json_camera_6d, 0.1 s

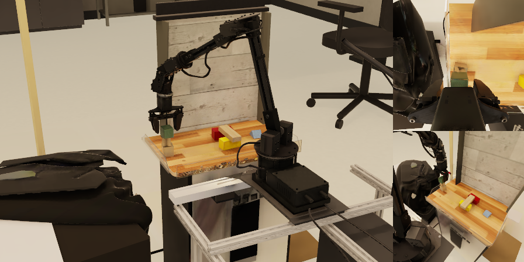R -82 -11 1416, -1 92 40, 92 -15 37, 49. Camera 639, 0 -92 -40
{"arm": {"position": [-0.082, -0.011, 1.416], "rotation": [-0.401, -0.372, 0.837, 0.916, -0.152, 0.371], "gripper": 0.049}}

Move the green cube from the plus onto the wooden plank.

{"arm": {"position": [-0.080, -0.004, 1.421], "rotation": [-0.409, -0.370, 0.834, 0.913, -0.156, 0.378], "gripper": 0.043}}
